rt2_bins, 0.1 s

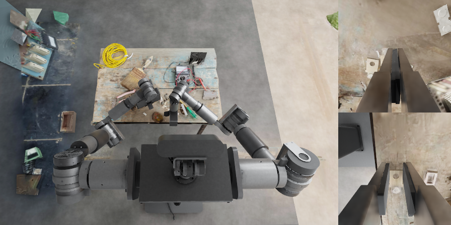R 362 16 25, 0 0 -100, 100 -1 0, 12. L 443 167 26, -1 -1 -100, -43 90 -1, 0. Camera -43 55 1203, 35 -1 -94, 0 -100 1

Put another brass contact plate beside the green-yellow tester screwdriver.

0 128 128 128 128 128 128 225 128 128 128 128 128 128 255
